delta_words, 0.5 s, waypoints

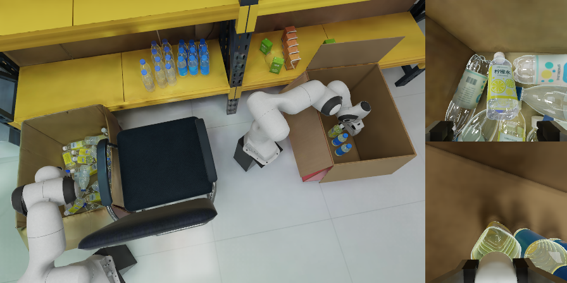R 902 1567 685, -1 100 -1, 46 -1 -89, 30. L -872 1545 197, -10 93 -36, -35 31 88, 73. Camera 1734, 0 94 34, 100 0 0

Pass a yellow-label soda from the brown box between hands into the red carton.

R right 4 away 9 tipaway 1 tipright 1 close 30 L left 1 down 19 away 5 tipaway 0 open 1
